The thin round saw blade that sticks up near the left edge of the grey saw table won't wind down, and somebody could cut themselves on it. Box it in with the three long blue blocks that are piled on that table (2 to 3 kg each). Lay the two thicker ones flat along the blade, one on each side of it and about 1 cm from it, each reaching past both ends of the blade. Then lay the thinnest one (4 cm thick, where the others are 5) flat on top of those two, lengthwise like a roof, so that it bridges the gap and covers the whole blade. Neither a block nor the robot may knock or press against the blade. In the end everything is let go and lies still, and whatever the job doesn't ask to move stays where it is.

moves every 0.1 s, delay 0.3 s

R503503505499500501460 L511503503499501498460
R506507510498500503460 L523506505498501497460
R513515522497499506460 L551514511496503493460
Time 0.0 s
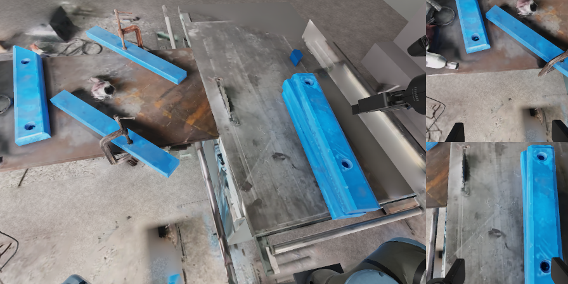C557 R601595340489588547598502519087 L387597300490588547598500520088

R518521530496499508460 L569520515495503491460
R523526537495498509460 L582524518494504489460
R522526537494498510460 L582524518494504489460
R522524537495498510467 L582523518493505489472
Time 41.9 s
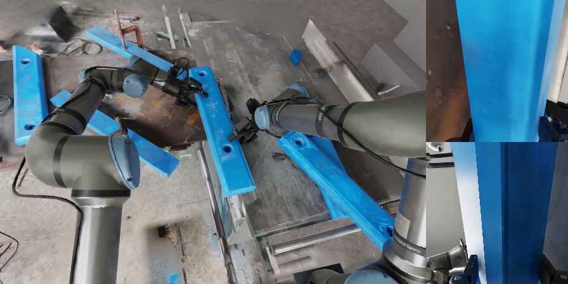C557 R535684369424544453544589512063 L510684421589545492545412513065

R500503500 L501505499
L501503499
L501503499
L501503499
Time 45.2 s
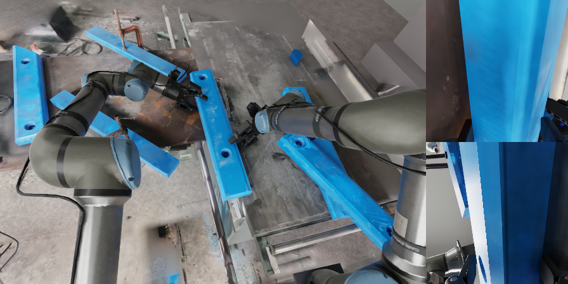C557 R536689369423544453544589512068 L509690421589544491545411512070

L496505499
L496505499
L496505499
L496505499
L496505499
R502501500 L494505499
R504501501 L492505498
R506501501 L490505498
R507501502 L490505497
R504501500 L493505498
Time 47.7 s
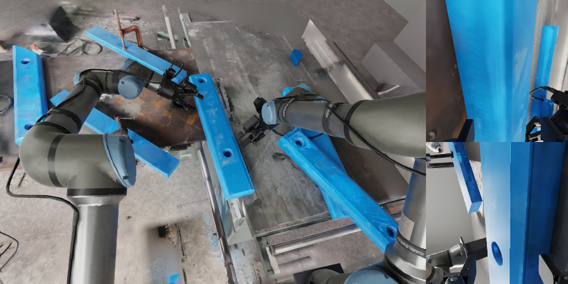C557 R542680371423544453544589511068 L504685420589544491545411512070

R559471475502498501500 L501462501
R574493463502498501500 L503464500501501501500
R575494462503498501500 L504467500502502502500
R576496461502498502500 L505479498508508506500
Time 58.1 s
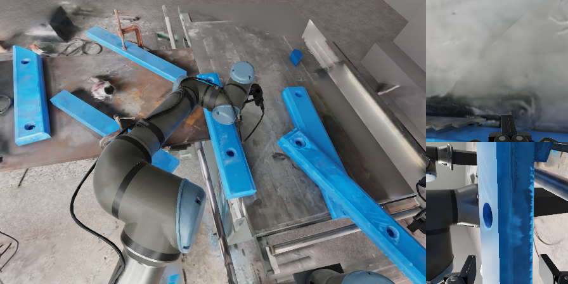C557 R677676289427544448536590525068 L542694410511597523523520405000

L501494502
L505492503
L506476503
L505466501
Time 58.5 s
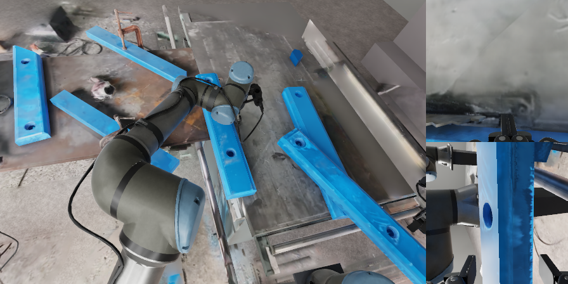C557 R677676289427544448536590525068 L541693410511597523523520405000

L493458501
L484456504499500498500
L471462505498500497500
L466465506496500496500
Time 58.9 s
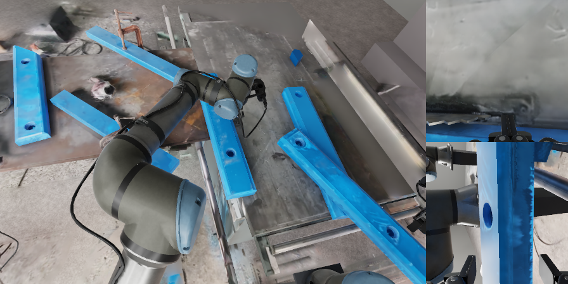C557 R677676289427544448536590525068 L543686411510597523523520405000

L462466505497501496500
L462467505496501496500
L472474504498501497500
L482483503
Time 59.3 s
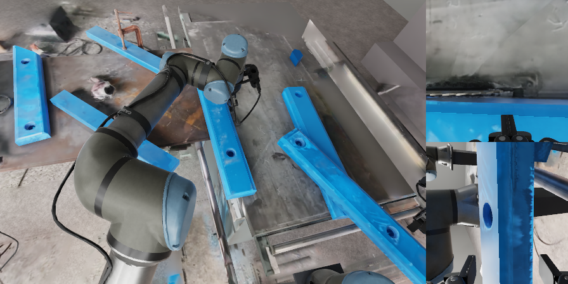C557 R677676289427544448536590525068 L533674413513597519524516404000

L494491501
L496494501
L499496500
L500496500
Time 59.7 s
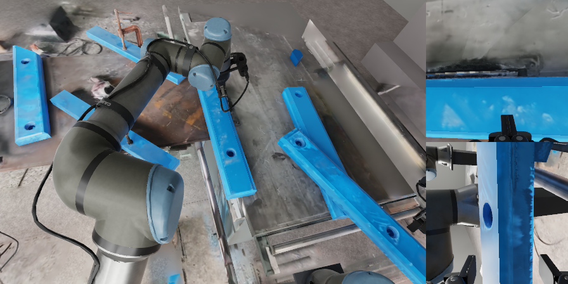C557 R677676289427544448536590525068 L524666414517597516524512404000

L500496500
L500496501
L500497500
L499498500
hold
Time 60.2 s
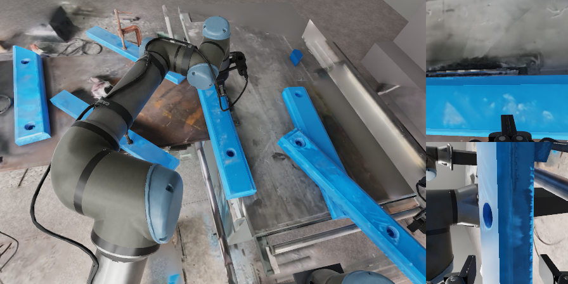C557 R677676289427544448536590525068 L524666414517597516524512404000

hold
hold
hold
L509499492497495496540
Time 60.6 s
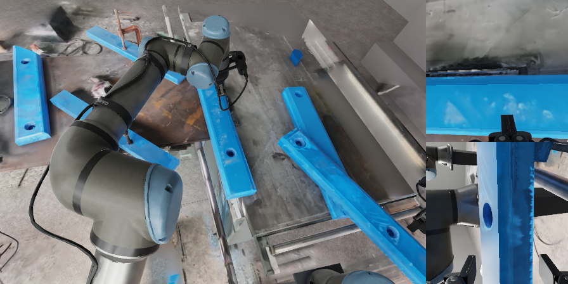C557 R677676289427544448536590525068 L523665414517597517524512404000

L517498483494491493540
L536496462487480487540
L550495448482473483540
L560493438478467479540
L560493439478468479536
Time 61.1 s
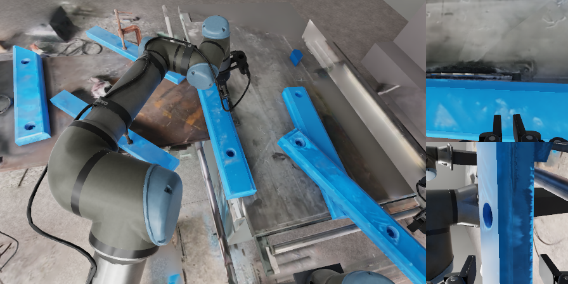C557 R677676289427544448536590525068 L527665410521597513531506405021

L559492439479468479524
L559492439479468479511
L559492439479468479500
L559492440479468479500
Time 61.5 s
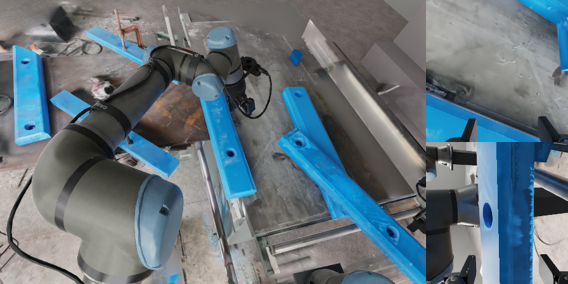C557 R677676289427544448536590525068 L547663389542591501562472427071

L560493440479468480500
L559492440478468479500
L559493440478468479500
L558493440478468479500
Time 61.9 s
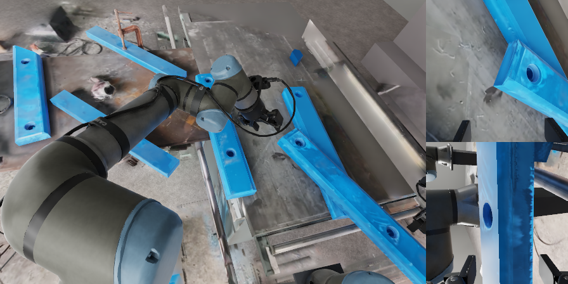C557 R677676289427544448536590525068 L568660368564577501572440466076

L556501447481471482500
L552510455483474483500
L541542481489485490500
L532564501494493496500
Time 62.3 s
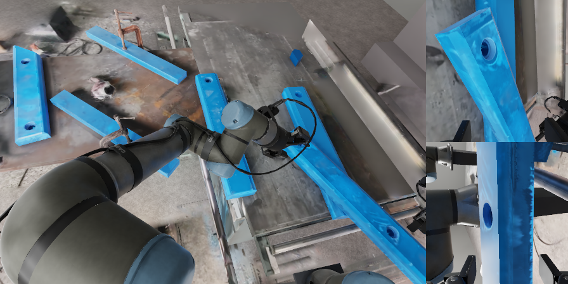C557 R677676289427544448536590525068 L590657346580559512558419512076

L519561513
L512540507
L504516503
L502509501
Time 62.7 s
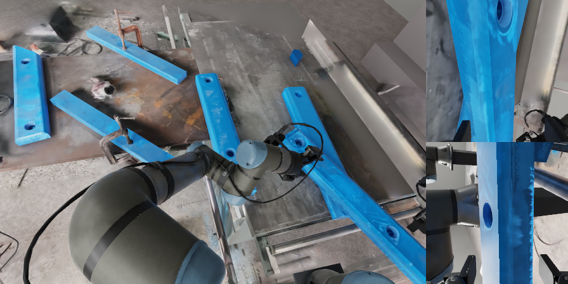C557 R677676289427544448536590525068 L604670340583551520544416532076

L501503500
L500503500
L500503500
L500504499
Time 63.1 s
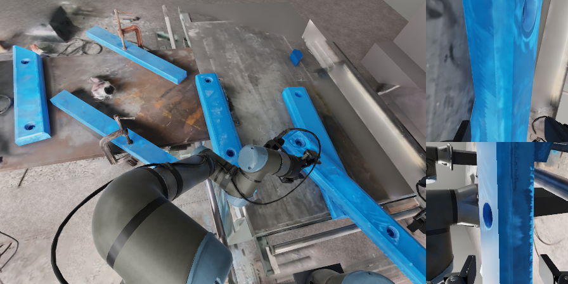C557 R677676289427544448536590525068 L606676342583551520544416532076

L500504499
L500503499
hold
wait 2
R497505499 L502505503501498501500
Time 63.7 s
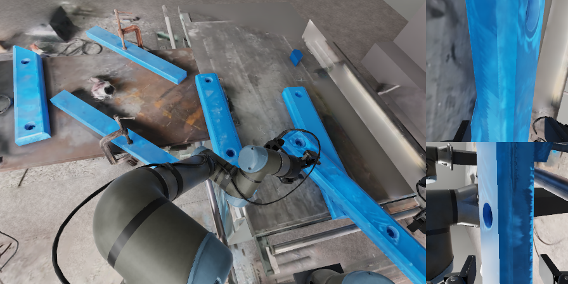C557 R677676289427544448536590525068 L606677342583552520544416532076

R495509498 L503510506503496501500
R489516495500499500500 L508516511504493502500
R485518493 L511517514504492502500
R482514490 L515512514503495502500
R484506490 L515505513
